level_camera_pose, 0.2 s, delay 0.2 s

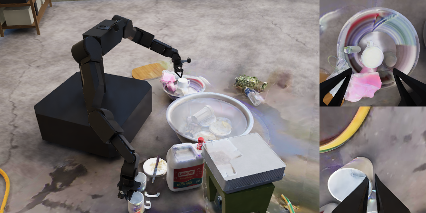R -157 1255 1017, -7 98 -19, -95 -1 32, 13. L 161 1136 2118, 29 96 0, -1 1 -100, 98. Camera 1331, 0 56 83, 100 0 0
R461814504493598481405499532013 L540784780529596500499501400098

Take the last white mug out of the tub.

R461814505493598482405499533044 L542795780528596500500500400100
